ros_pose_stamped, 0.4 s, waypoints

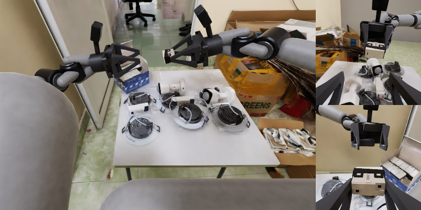R 497 12 205, -3 97 -24, 100 4 1, 42. L 503 126 196, 12 -99 10, -99 -11 7, 60. Base. Camera 63 58 439, 69 0 -72, 0 -100 0
right_pose: {position: {x: 0.4974, y: 0.0118, z: 0.2046}, orientation: {x: -0.544, y: -0.569, z: -0.432, w: 0.440}}
right_gripper: {position: 0.0421}
left_pose: {position: {x: 0.5027, y: 0.1261, z: 0.1961}, orientation: {x: 0.516, y: -0.427, z: 0.538, w: 0.512}}
left_gripper: {position: 0.0600}
base: {forward: 0.0000, left: 0.0000, turn_left: 0.000}

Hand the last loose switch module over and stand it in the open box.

right_pose: {position: {x: 0.4829, y: 0.0270, z: 0.2240}, orientation: {x: -0.490, y: -0.502, z: -0.500, w: 0.509}}
right_gripper: {position: 0.0000}
left_pose: {position: {x: 0.4865, y: 0.1170, z: 0.2010}, orientation: {x: 0.422, y: -0.411, z: 0.573, w: 0.570}}
left_gripper: {position: 0.0609}
base: {forward: -0.0001, left: 0.0000, turn_left: 0.000}
